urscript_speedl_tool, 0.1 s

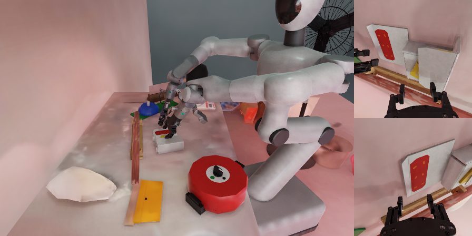R -94 598 975, -32 82 -47, 22 -41 -88, 48. L -54 555 822, -45 85 28, 21 41 -89, 49. Camera 646, 0 51 86, 100 1 0

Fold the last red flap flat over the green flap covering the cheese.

speedl(in_tool([0.024, -0.001, 0.037, 0.00, 0.00, 0.00]), a=5) # right
rq_move(79) # right
speedl(in_tool([0.013, 0.011, 0.031, 0.00, 0.00, 0.00]), a=5) # left
rq_move(80) # left
